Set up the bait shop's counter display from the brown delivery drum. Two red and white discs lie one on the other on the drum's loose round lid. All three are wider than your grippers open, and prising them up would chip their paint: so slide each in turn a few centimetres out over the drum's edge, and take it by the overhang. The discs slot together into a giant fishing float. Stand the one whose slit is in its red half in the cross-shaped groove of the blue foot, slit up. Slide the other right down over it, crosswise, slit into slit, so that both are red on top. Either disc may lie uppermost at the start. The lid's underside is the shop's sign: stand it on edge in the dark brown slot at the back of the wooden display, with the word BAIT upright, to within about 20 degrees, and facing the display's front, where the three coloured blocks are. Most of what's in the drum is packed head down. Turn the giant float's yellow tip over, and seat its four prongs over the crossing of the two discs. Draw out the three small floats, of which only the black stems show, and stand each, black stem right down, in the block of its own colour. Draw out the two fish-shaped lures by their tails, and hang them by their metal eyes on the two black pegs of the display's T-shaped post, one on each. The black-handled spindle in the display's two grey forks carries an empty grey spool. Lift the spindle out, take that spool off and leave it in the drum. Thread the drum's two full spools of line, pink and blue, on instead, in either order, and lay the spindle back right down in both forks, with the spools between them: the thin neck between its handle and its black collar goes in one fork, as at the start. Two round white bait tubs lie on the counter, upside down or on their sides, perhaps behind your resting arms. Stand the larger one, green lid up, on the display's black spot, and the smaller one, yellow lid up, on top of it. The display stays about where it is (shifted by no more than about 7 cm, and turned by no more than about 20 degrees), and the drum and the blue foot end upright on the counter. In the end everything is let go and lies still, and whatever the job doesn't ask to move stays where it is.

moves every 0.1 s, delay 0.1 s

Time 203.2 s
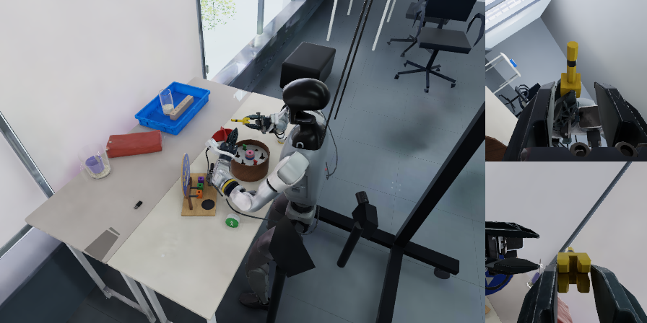C545 R500687499417455467496445584024e568678527 L490686488530458585540424448030e505707412

R502500500 L503502501
L503502501
L503502501
L503502501
L502502500
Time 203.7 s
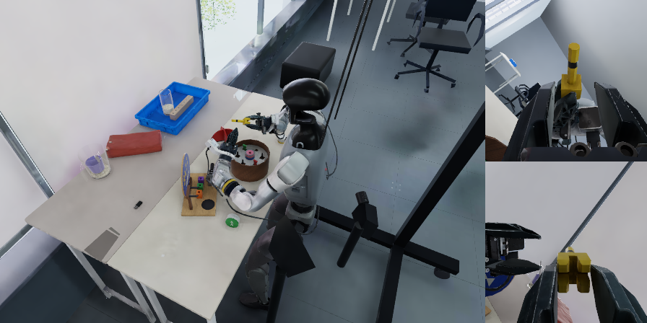C545 R500687499417455467496445584024e568678527 L490687488531458585539424448030e505707412

hold
hold
hold
hold
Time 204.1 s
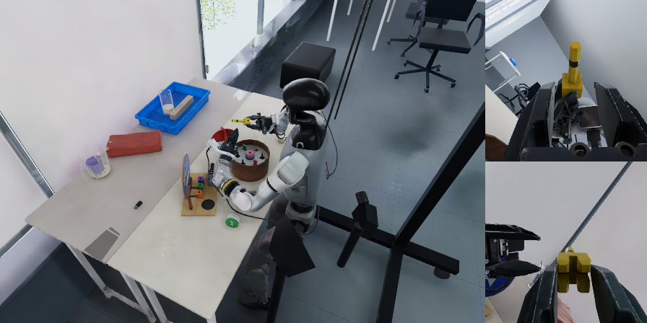C545 R500687499417455467496446584024e568678527 L491687488531458585539424448030e505707413

L500497504501500499500
L499494508502500498500
L500492512
L500491514
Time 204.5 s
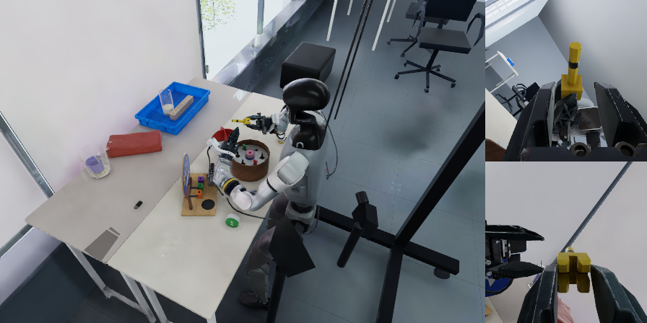C545 R500687499417455467496446584024e568678527 L491686491531457585538424447030e505708414

L502490513
L502491511
L501492509
L501493506
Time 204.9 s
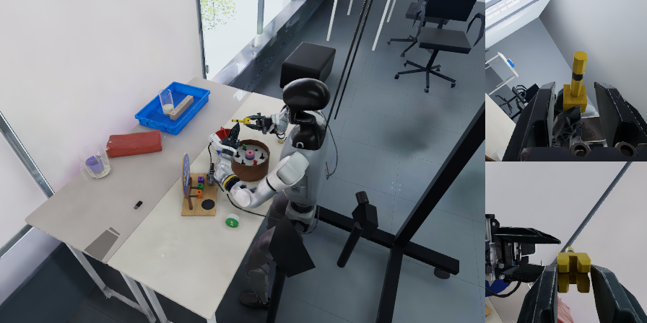C545 R500687499417455467496446584024e568678527 L492684495530457585538424448030e505707417

L501493506
L501494506e502501510
L502493508e503502511
L501494507
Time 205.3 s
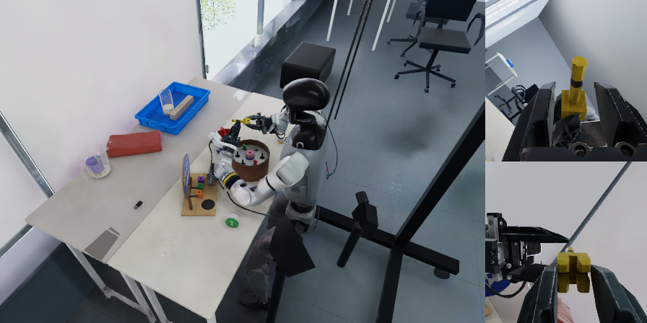C545 R500687499417455467496446584024e568678527 L493681497531455584537425446030e505708419

L500498505
L499498502
L500498501
L500498501
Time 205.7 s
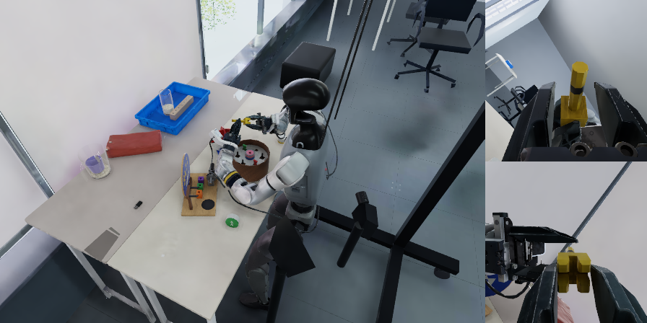C545 R500687499417455467496446584024e568678527 L493681498530456585538424447030e505708421

L500498501
L500498501
L500498501
L500498501
L500499501500500500470
L500499501500500500470
L500499500500500500483
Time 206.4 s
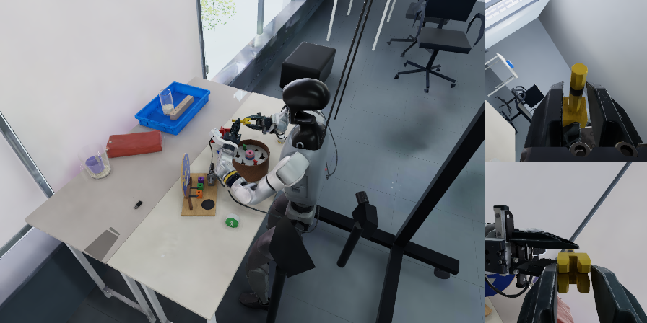C545 R500687499417455467496446584024e568678527 L493681498530457585538424447010e505708421

L500499500501501500491
L500499500501501500491
L500499500501500500491
hold
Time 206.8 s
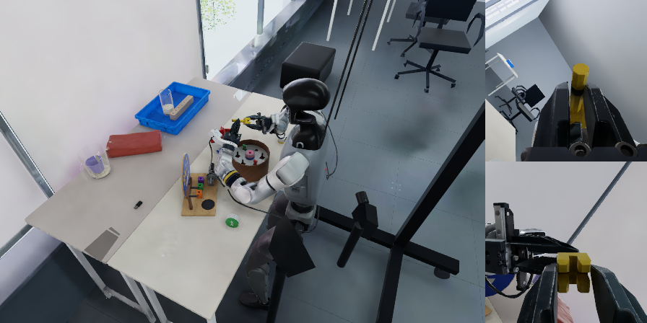C545 R500687499417455467496446584024e568678527 L493681498531457585538424447009e505708421

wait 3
R500500499500500500514
R500501499501500500514
R500500500500500500511
hold
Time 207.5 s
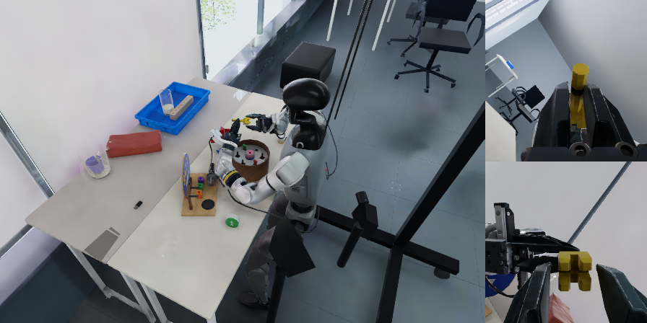C545 R500687499417455467496446584036e568678527 L493681498530456585539425447009e505708421

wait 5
R504503502
R509505503
R515508506
R519509507
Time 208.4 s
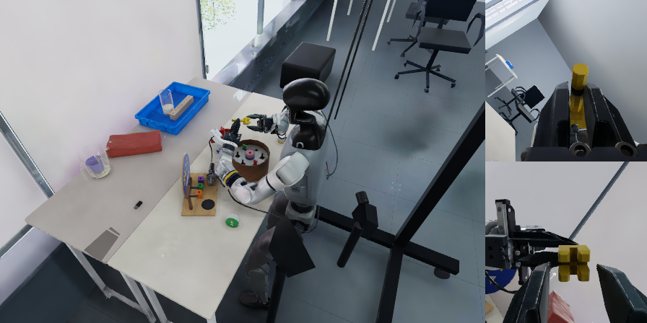C545 R504689501416455468496447585036e570678526 L493681498530456584538424447009e505707421

R519512509502500499500 L497502503495497506491
R517513509503500498500 L494503507491494512491
R501513509504502493500 L493502509489492517491
R486513509505503489500 L492502510489491518491
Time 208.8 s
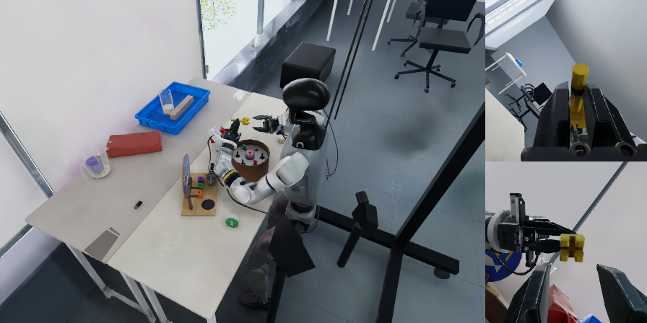C545 R507694504414460467494444583036e571677526 L491682500530468590550425456009e503706420

R477514511504505485500 L491502510488490518491
R475516514503507484500 L490502510488489518491
R478517514502506483500 L490502510488489519491
R479517514500505483500 L490502510488490519491
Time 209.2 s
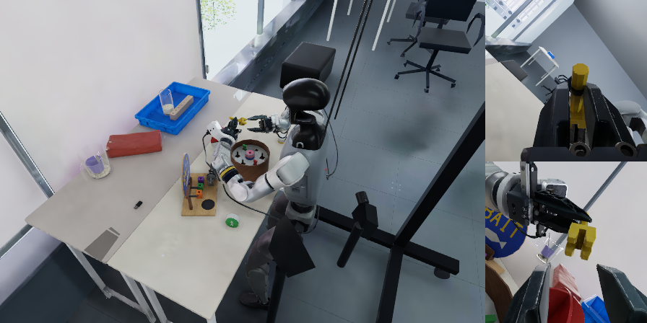C545 R500698507408476470489442581036e570676526 L489683503526485595566431471009e501703420

R482517514499504483500 L489502510488490519491
R484516514498504483500 L489502509488490518491
R487515514496503483500 L489503509488489518491
R489514512494502483500 L488502508489489519491
